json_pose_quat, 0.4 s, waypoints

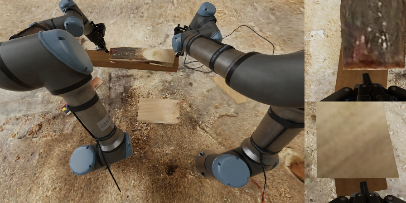R 675 -124 126, 5 26 -96, 98 -20 -1, 0. L 694 385 127, 1 -26 -96, -100 -9 1, 0. Camera 69 2 769, 36 4 -93, 6 -100 -2
{"right": {"position": [0.675, -0.124, 0.126], "rotation": [0.086, -0.767, -0.628, -0.101], "gripper": 0.000}, "left": {"position": [0.694, 0.385, 0.127], "rotation": [0.094, 0.733, -0.667, 0.095], "gripper": 0.000}}

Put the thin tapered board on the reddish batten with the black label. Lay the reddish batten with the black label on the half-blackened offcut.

{"right": {"position": [0.666, -0.159, 0.175], "rotation": [0.084, -0.764, -0.632, -0.099]}, "left": {"position": [0.682, 0.415, 0.176], "rotation": [0.092, 0.734, -0.666, 0.096]}}
